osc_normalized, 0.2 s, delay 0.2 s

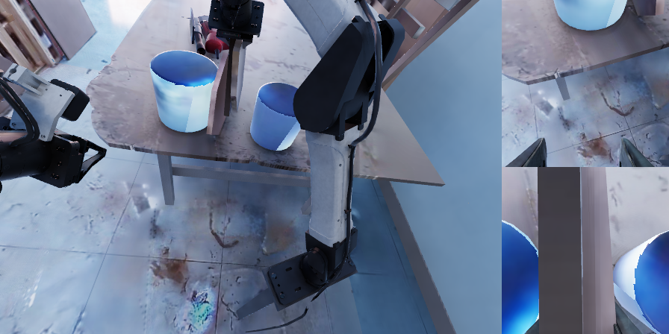R 478 -261 268, 47 -34 -82, -46 -88 10, 28. L 294 62 173, 59 -49 -64, -64 -77 0, 45. Camera -28 -34 507, 51 -39 -77, -37 -91 21

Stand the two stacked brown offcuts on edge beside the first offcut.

[0.008, 0.002, -0.124, -0.009, 0.026, -0.001, 1.00, 0.000, 0.000, 0.000, 0.000, 0.000, 0.000, 0.08]
